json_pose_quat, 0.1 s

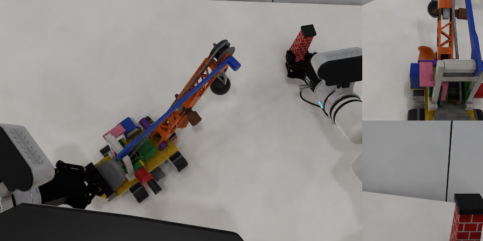R 532 -307 34, 85 13 -50, 15 -99 0, 26. L 261 109 98, 36 -50 -79, -80 -60 2, 12. Camera 97 -34 756, 38 -2 -93, -4 -100 0
{"right": {"position": [0.532, -0.307, 0.034], "rotation": [0.039, -0.864, -0.065, -0.498], "gripper": 0.026}, "left": {"position": [0.261, 0.109, 0.098], "rotation": [0.153, 0.847, -0.421, 0.288], "gripper": 0.012}}

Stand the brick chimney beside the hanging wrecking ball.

{"right": {"position": [0.532, -0.308, 0.034], "rotation": [0.039, -0.864, -0.064, -0.497], "gripper": 0.015}, "left": {"rotation": [0.152, 0.846, -0.421, 0.288], "gripper": 0.000}}
